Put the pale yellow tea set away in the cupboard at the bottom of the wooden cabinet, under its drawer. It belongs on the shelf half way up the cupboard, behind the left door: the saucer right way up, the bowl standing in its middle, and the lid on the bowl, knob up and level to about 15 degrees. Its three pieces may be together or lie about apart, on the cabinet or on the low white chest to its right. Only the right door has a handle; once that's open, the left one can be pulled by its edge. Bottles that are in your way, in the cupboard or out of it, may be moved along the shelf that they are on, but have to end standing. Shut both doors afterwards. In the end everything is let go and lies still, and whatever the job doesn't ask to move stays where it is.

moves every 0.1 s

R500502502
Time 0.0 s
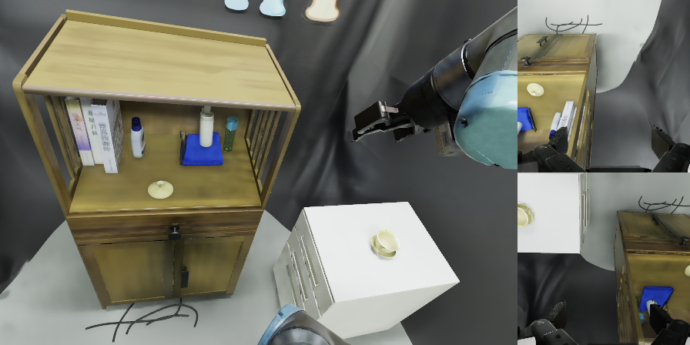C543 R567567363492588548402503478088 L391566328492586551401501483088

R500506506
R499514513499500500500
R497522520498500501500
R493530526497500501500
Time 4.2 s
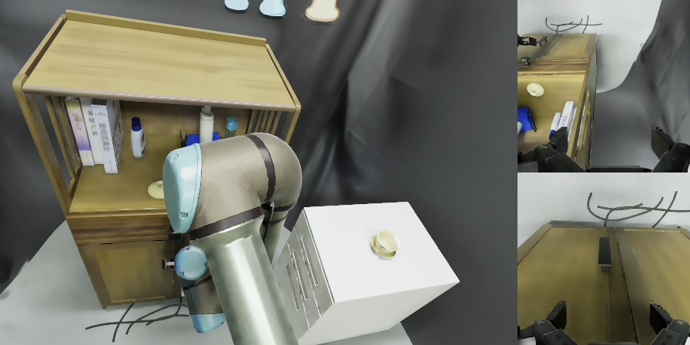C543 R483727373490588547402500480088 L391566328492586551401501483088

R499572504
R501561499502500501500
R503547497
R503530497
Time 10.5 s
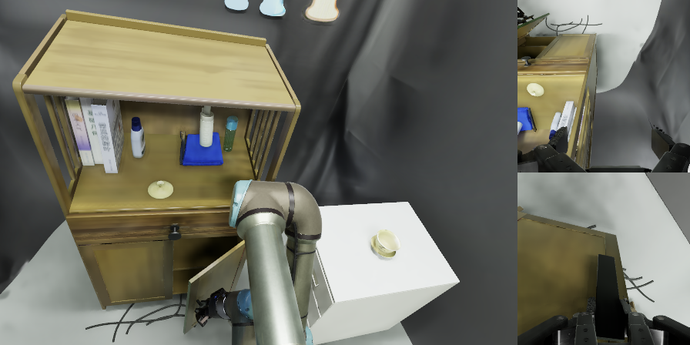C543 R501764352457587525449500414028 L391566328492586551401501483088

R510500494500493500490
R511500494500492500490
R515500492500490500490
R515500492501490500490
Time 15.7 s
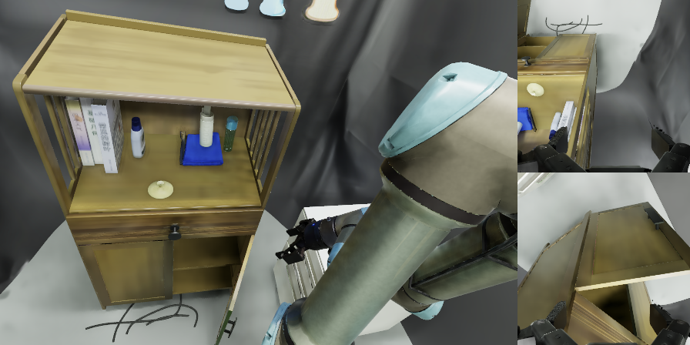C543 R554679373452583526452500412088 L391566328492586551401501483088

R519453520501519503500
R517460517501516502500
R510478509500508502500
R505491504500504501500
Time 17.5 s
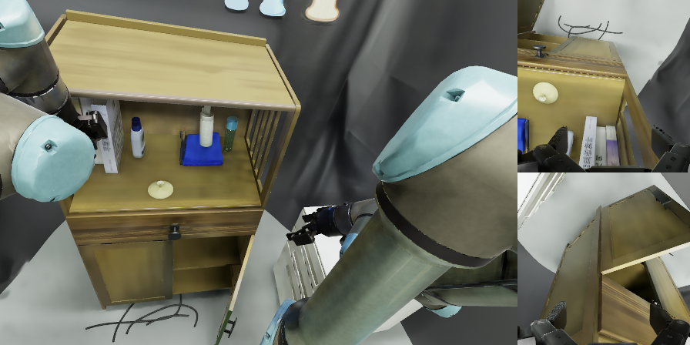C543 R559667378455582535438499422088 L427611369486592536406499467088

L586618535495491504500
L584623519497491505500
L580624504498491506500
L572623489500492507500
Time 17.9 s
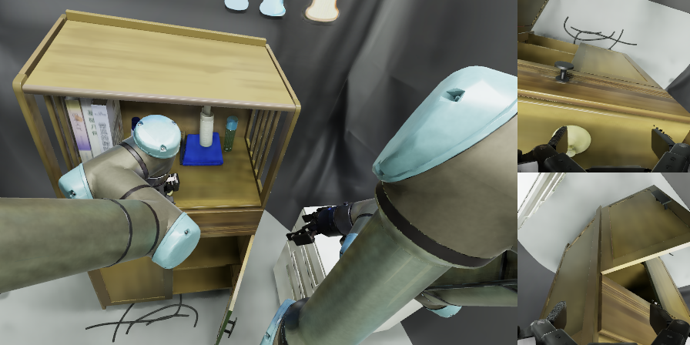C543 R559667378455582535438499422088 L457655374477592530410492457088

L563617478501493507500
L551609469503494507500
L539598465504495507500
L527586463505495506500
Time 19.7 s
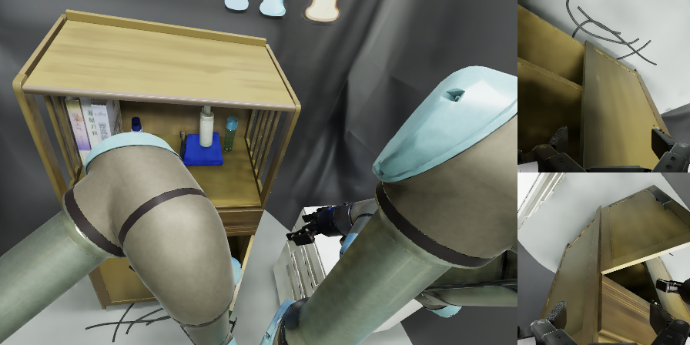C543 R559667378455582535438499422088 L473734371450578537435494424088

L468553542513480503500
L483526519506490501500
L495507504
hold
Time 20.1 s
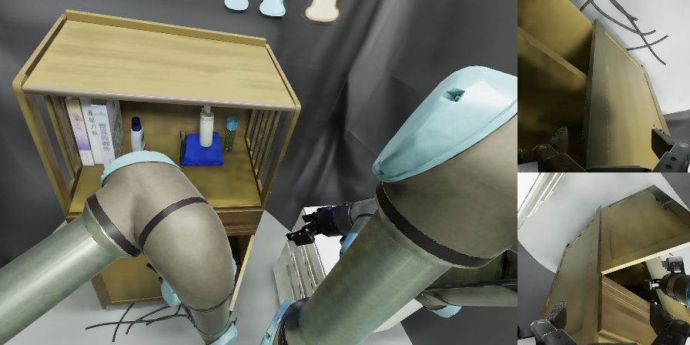C543 R559667378455582535438499422088 L467744379444574536445500416088

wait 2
L497504503
L493509505
L490513506
L489513505
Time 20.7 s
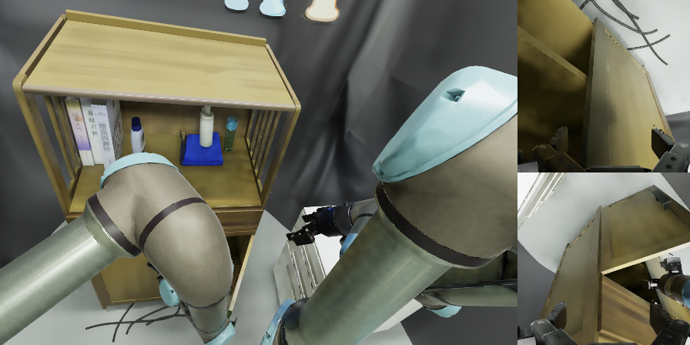C543 R559667378455582535438499422088 L465746381444575536445500416088

L490512505
L490513502
L490513498
L490514496500498500500
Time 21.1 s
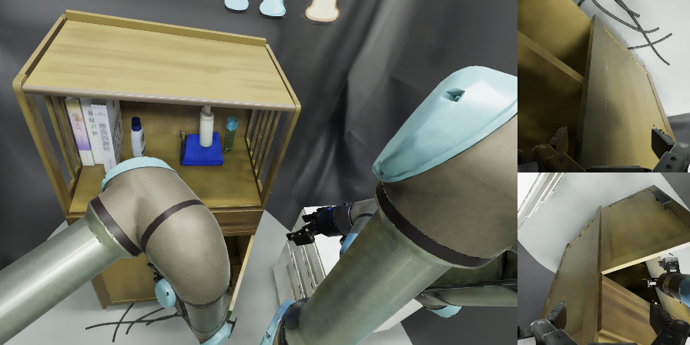C543 R559667378455582535438499422088 L462751381444575536445500416088

L490513495
L491512496
L495507491500498500500
L499504486500496500500
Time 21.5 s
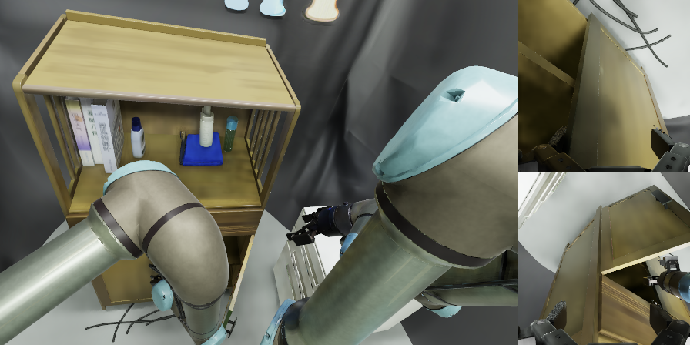C543 R559667378455582535438499422088 L459754379443575535448500415088

L501501482500495500500
L503500483500496499500
L502499483499496499500
L502500483499496499500
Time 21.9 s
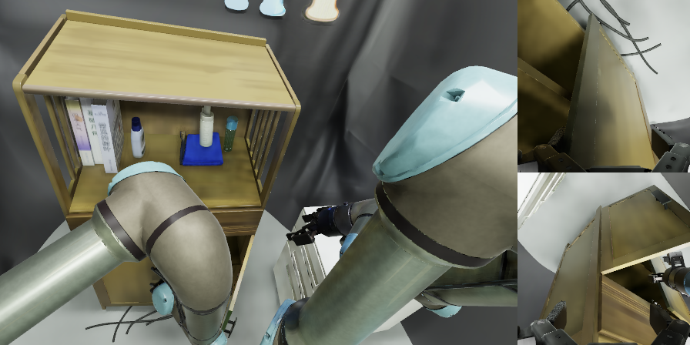C543 R559667378455582535438499422088 L460754373442575531453500412088

L501499488
L501500488500497500500
L501500486500497500500
L501500483500496500500
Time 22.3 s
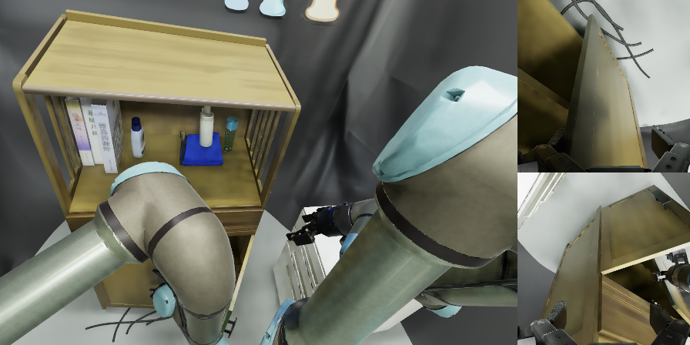C543 R559667378455582535438499422088 L461755368441576529456500410088

L501499482500496500500
L501499483500495500500
L501499482500495500500
L501500488500497500500
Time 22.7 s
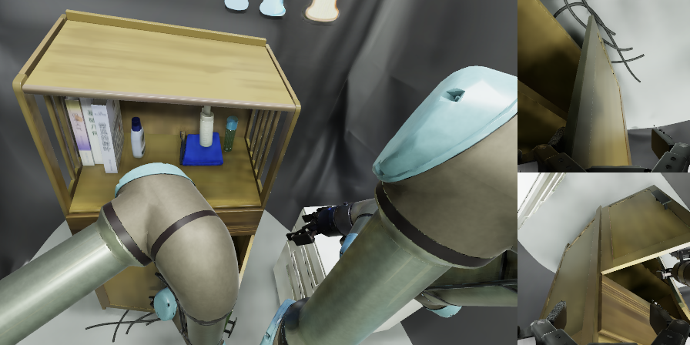C543 R559667378455582535438499422088 L461754362440576525461500408088

L500498488499497499500
L500497487499497499500
L500496483500496499500
L499496483500496500500
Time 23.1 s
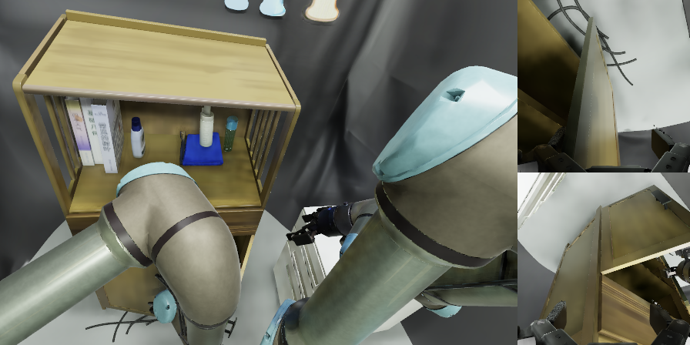C543 R559667378455582535438499422088 L461754357440577523465500406088

L499496483500495500500
L499496483499495500500
L499497488500497500500
L499495489500497500500
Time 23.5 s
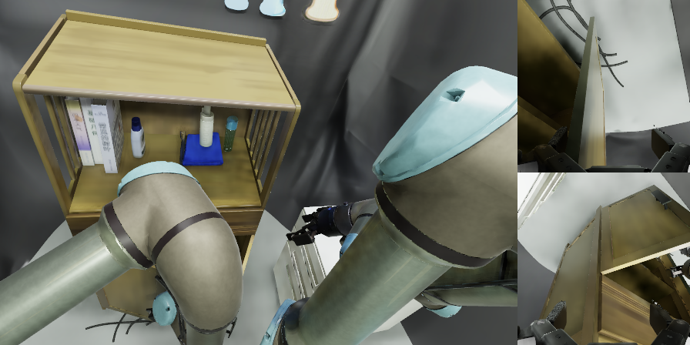C543 R559667378455582535438499422088 L461753352439577519470500405088

L499493489500497500500
L500492485500496499500
L500492485500496499500
L500492485500496499500
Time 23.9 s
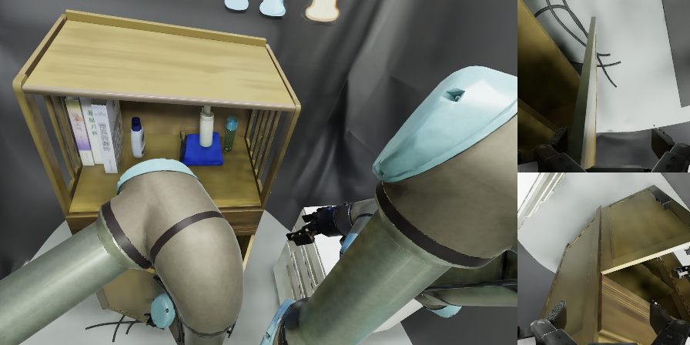C543 R559667378455582535438499422088 L460750347439577516474500403088

L499491485500496499500
L500494490
L498487479500493499500
L496481468500490499500
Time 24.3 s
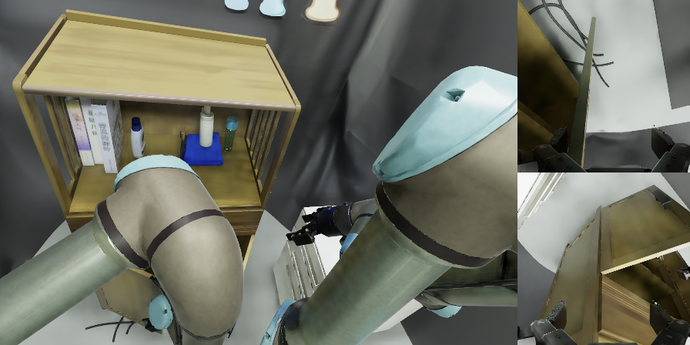C543 R559667378455582535438499422088 L459746341438578512481500402088

L492473457500486498500
L490473458500486498500
L487472460500486498500
L485472460500486498500
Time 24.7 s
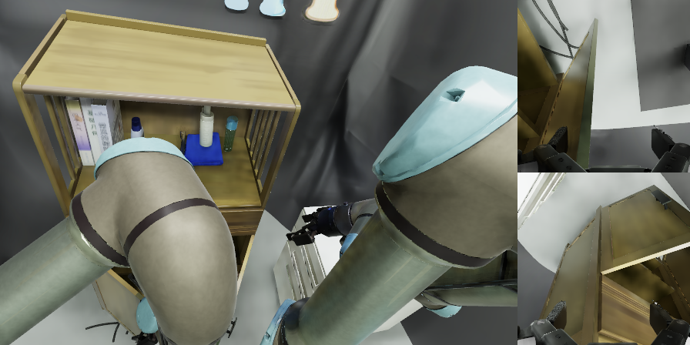C543 R559667378455582535438499422088 L455737326439579501498500400088

L482471462500486498500
L480471463500485498500
L476471465500485498500
L474472467501485498500
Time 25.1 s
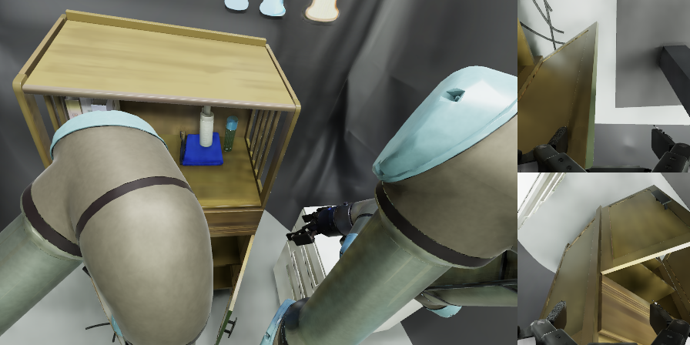C543 R559667378455582535438499422088 L446726313442581490517500401088

L475475472501487498500
L478478476501489498500
L493475490500493498500
L507469501500497499500
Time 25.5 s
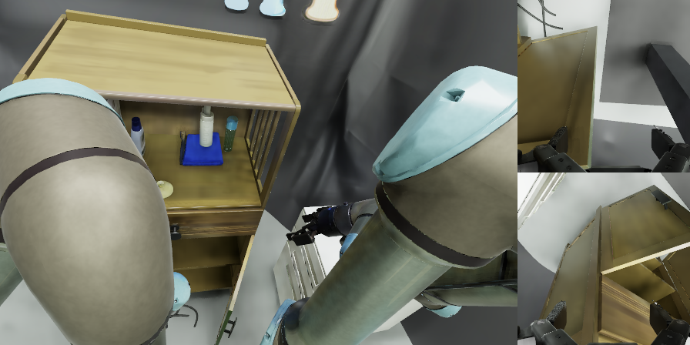C543 R559667378455582535438499422088 L440717307445582483529500404088

L510458515502500495460
L502451519503500491460
L484451525505500486460
L473456526505500485460
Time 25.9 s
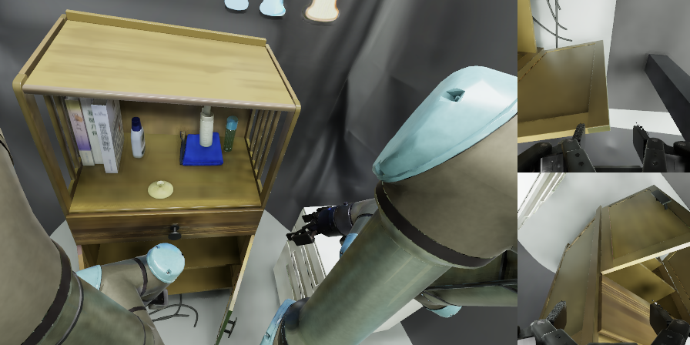C543 R559667378455582535438499422088 L440701314456589486529500404049

L464460527506500483460
L464460527506500483460
L463460526506500482471
L463460526506500482487
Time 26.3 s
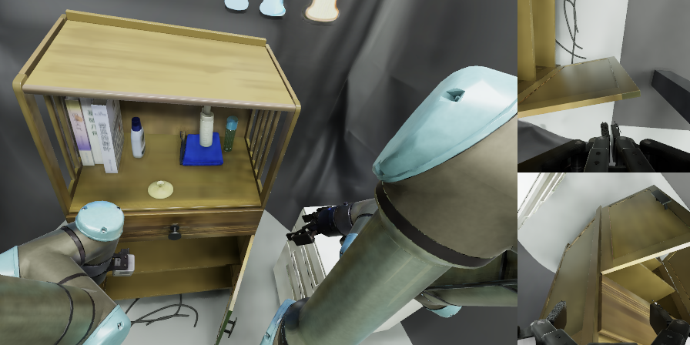C543 R559667378455582535438499422088 L427686324476597493529500404002

L469466522505500485500
L474472519505500488500
L487485510503500493500
L494493505501500497500
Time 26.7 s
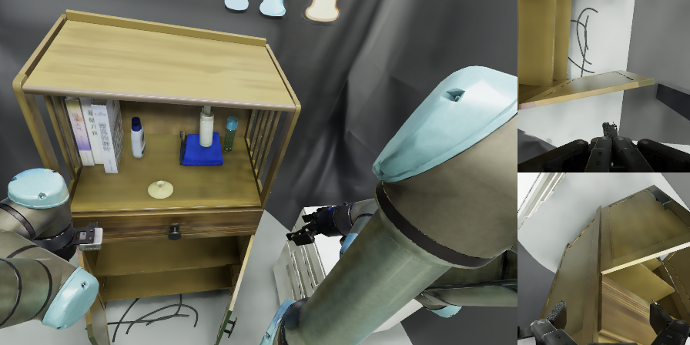C543 R559667378455582535438499422088 L419677330490599497529500404000

hold
hold
hold
hold
L500503501500500499500
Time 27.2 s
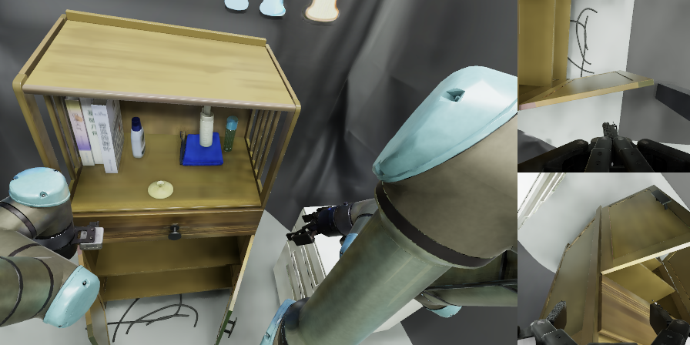C543 R559667378455582535438499422088 L419677330490599497529500404000

L499512506500498496500
L497524512499497491500
L494537517499495486500
L490547520500495483500
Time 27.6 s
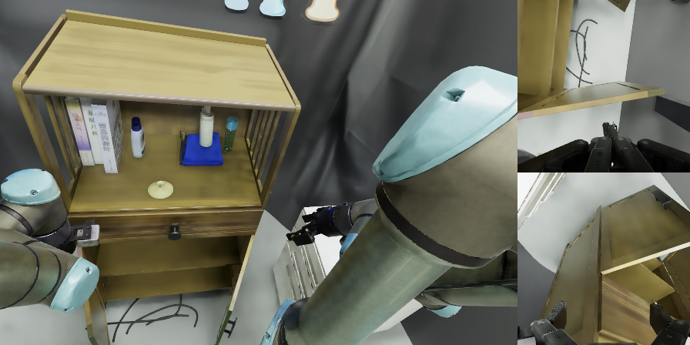C543 R559667378455582535438499422088 L418687335502600495532495405000

L484555521502494481500
L479560519504494480500
L474561515506493480500
L473560508507494481500
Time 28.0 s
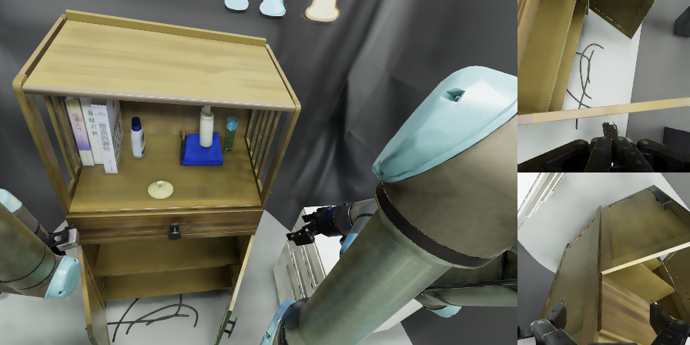C543 R559667378455582535438499422088 L411708342527596501538491408000

L473554503509494483500
L476546497509495486500
L481535495508496490500
L488522495505498494500
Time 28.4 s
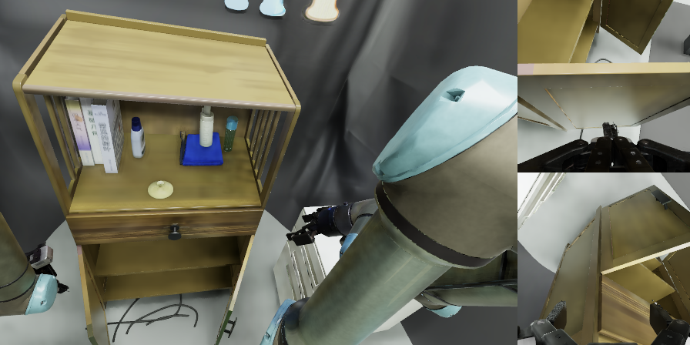C543 R559667378455582535438499422088 L402724341542590512542493409000

L494510498502499497500
L498502499
hold
hold
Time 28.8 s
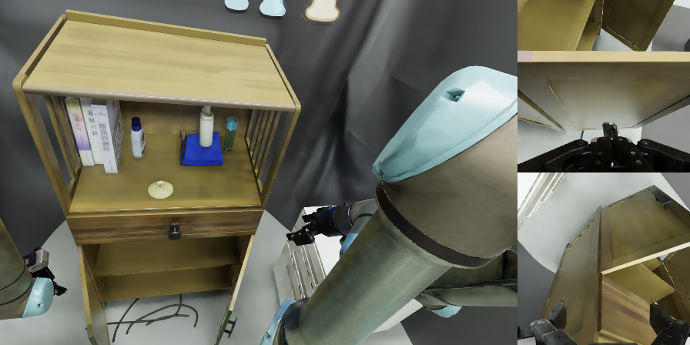C543 R559667378455582535438499422088 L402725341544589513542493410000

hold
L501503503501500499500
L502513511504498495500
L504526520507496491500
L505539524510493486500
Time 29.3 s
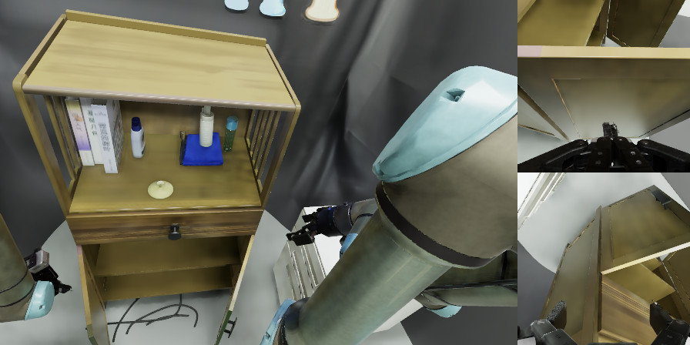C543 R559667378455582535438499422088 L403731346550585520544495411000

L506546521511493484500
L506549513513493482500
L507547503513494483500
L508542494512495484500
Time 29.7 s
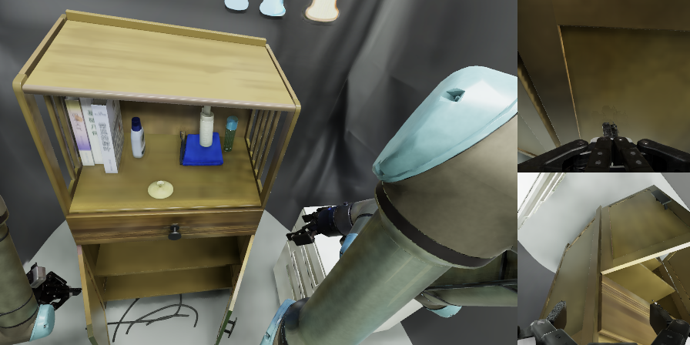C543 R559667378455582535438499422088 L405748350564568536551498414000

L507533490509497488500
L505521491506498492500
L502509495503499497500
L501503498
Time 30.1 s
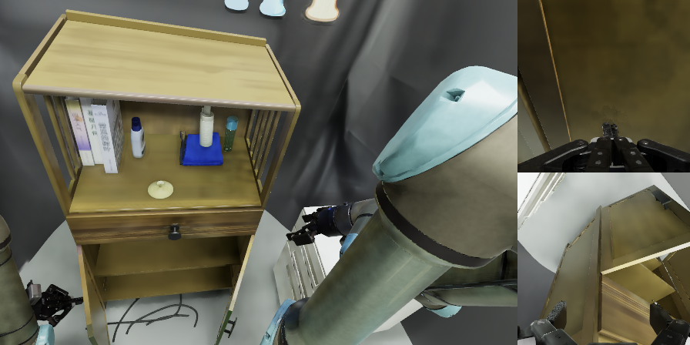C543 R559667378455582535438499422088 L407755347569559542553499415000

hold
hold
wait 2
R503502501499502499500
R508505502497504498500
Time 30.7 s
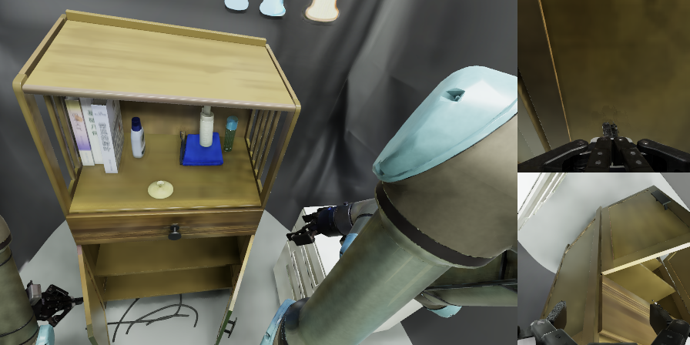C543 R560668378456582535437499423088 L407755347569559542553499415000

R513509504495506497500
R517512506493508496500
R521515508492511495500
R525517509491514493500
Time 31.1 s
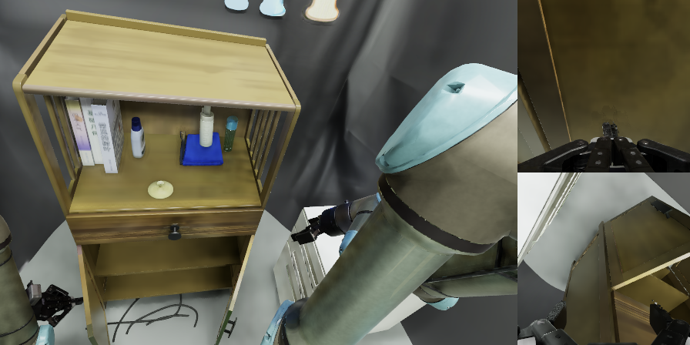C543 R566672380464588532428496431088 L407755347569559542553499415000

R529518510491516492500
R533519511491518492500
R537520512492520491500
R539521514492522490500
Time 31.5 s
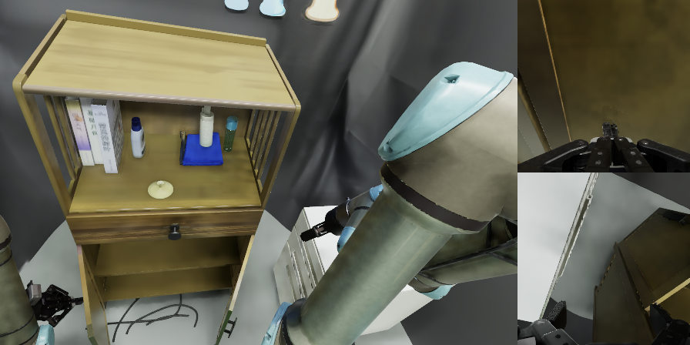C543 R579679383480594528414497450088 L407755347569559542553499415000

R541520515493524489500
R544520516494526489500
R546519516496528488500
R546518517497529487500
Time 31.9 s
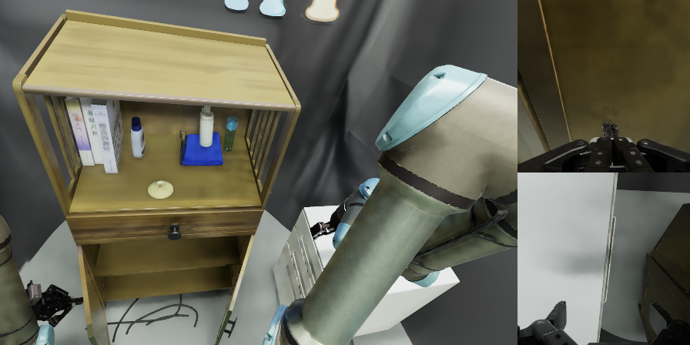C543 R595686388503597523402507481088 L407755347569559542553499415000

R546515517499530486500
R546514516502531486500
R545512516505532485500
R543510515507532485500
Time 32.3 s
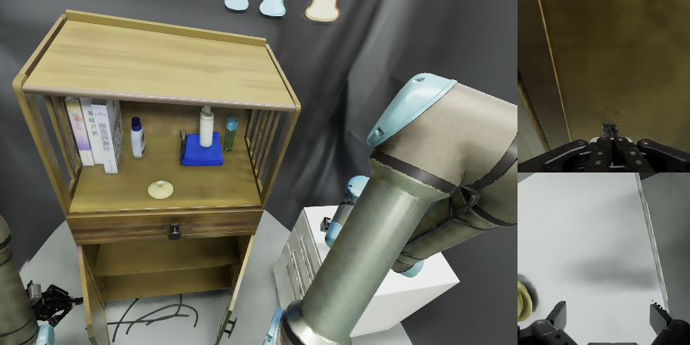C543 R612691393529594519405525520088 L407755347569559542553499415000

R541507515509532485500
R539506513511531486500
R536504512513531486500
R533502509515529485500
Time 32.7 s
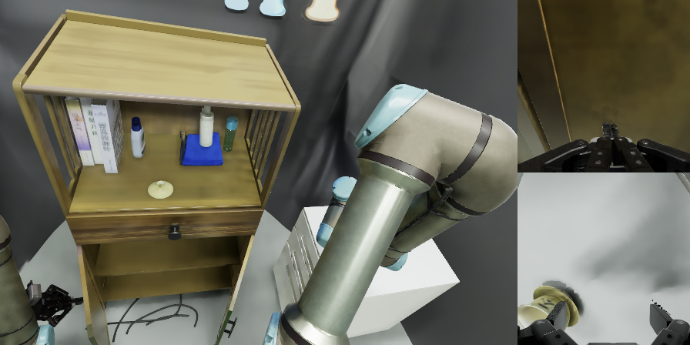C543 R626693397553584514427536558088 L407755347569559542553499415000

R529501508516528485500
R526500505517526486500
R522499505518525487500
R519498502519523487500
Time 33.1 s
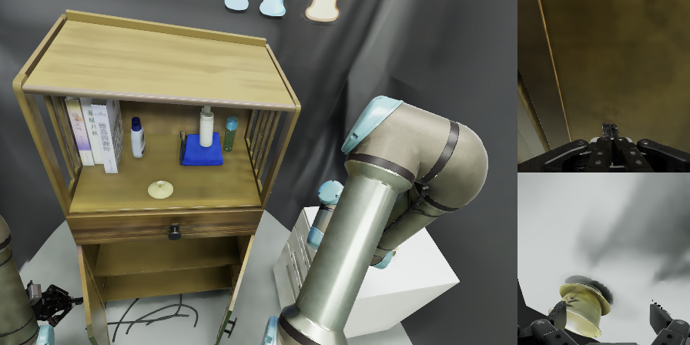C543 R636693399571570510458531585088 L407755347569559542553499415000

R515498501519521487500
R512497499518518488500
R510497498517516489500
R508497497516514490500
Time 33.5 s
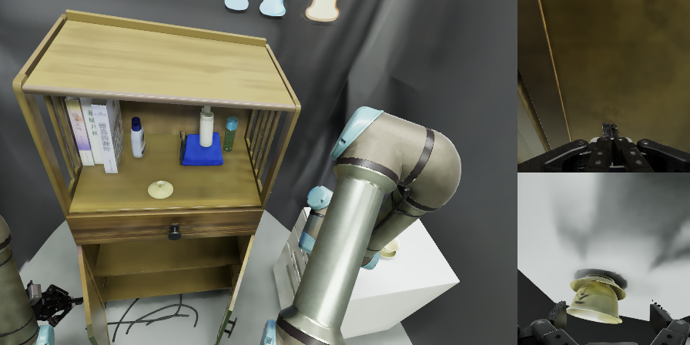C543 R641692398583556506483516597088 L407755347569559542553499415000

R506498497514512492500
R503498497512510493500
R502499498510508494500
R501499498507506495500
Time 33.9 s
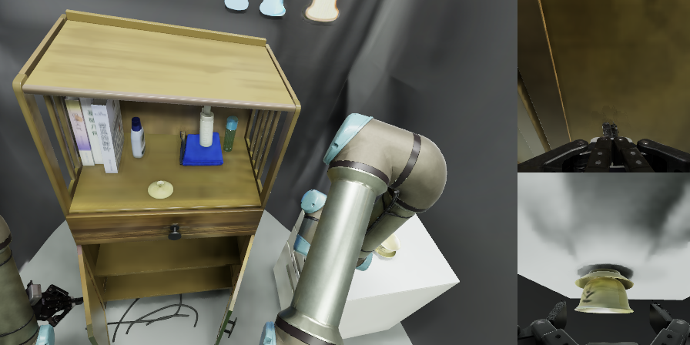C543 R642692397588547502496503600088 L407755347569559542553499415000

R501499499504503497500
hold
hold
hold
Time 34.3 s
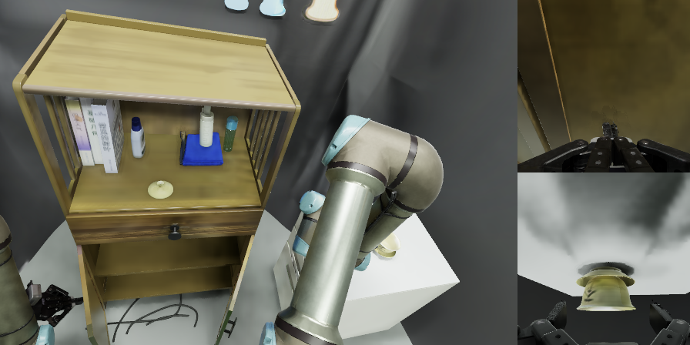C543 R642691396589545502498501600088 L407755347569559542553499415000

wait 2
R505503500
R510505501
R515508501
R512506501
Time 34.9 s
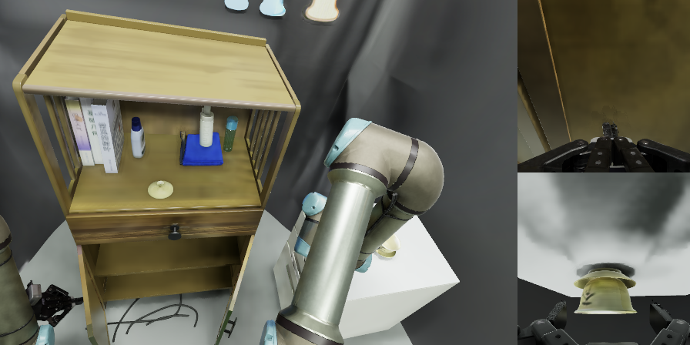C543 R645693397589545502498501600088 L407755347569559542553499415000

R513506500
R513506500
R516508500
R515508500
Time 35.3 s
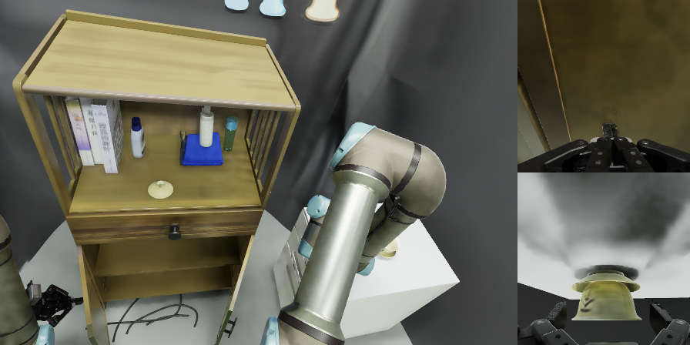C543 R650695397589545502498501600088 L407755347569559542553499415000

R511505500
R510505501
R512506501
R515508501
